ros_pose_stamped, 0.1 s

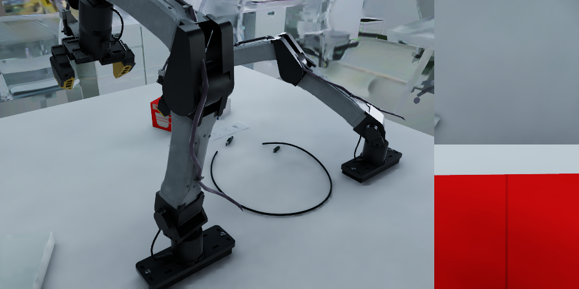R 567 15 70, 60 25 -76, 41 -91 2, 81. L 273 354 326, 48 -1 -87, 2 -100 2, 94. Camera -492 598 589, 71 -52 -48, -59 -81 0
right_pose: {position: {x: 0.5673, y: 0.0154, z: 0.0698}, orientation: {x: -0.917, y: -0.197, z: -0.341, w: 0.064}}
right_gripper: {position: 0.0808}
left_pose: {position: {x: 0.2728, y: 0.3544, z: 0.3257}, orientation: {x: 0.968, y: 0.013, z: 0.250, w: 0.009}}
left_gripper: {position: 0.0940}

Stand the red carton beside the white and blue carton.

right_pose: {position: {x: 0.5740, y: 0.0069, z: 0.0670}, orientation: {x: -0.920, y: -0.183, z: -0.339, w: 0.067}}
right_gripper: {position: 0.0762}
left_pose: {position: {x: 0.2729, y: 0.3544, z: 0.3258}, orientation: {x: 0.968, y: 0.013, z: 0.250, w: 0.009}}
